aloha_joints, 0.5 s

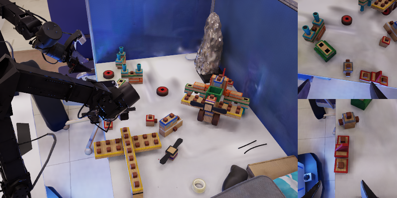R joints 12 93 59 -30 -39 -55, 320 -115 103, 15 69 -71, 97 -22 -2, 49. L joints -51 78 59 -26 -38 -36, 300 78 193, 78 -10 -62, -6 -99 8, 76. Camera 161 -819 740, 31 71 -63, 92 -40 0
[-0.886, 1.366, 1.024, -0.460, -0.659, -0.628, 0.87, 0.209, 1.625, 1.023, -0.532, -0.679, -0.961, 0.56]

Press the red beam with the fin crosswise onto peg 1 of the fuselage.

[-0.885, 1.366, 1.024, -0.464, -0.652, -0.623, 0.88, 0.299, 1.643, 0.952, -0.334, -0.608, -0.815, 0.61]
